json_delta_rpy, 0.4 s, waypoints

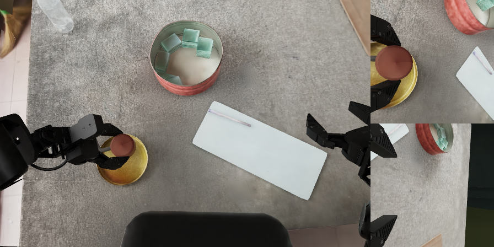R 372 -336 157, 77 23 -60, 28 -96 -1, 108. L 292 209 53, 16 -47 -87, -95 -31 -1, 70. Camera 143 1 854, 26 3 -96, 1 -100 -3

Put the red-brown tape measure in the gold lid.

{"left": {"position": {"x": 0.7, "y": 0.8, "z": -23.9}, "rotation": {"roll": 0.0, "pitch": 0.2, "yaw": 0.2}, "grip": 0.52}}
